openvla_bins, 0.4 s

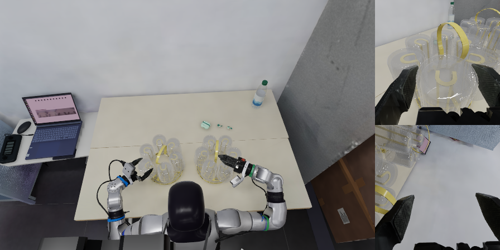R 144 140 890, -88 -33 34, -24 -31 -92, 81. L -197 188 1011, 69 -51 51, 72 58 -39, 70. Camera 1128, -3 -55 -83

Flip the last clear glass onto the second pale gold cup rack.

128 128 128 128 128 128 255 129 131 134 128 128 128 172
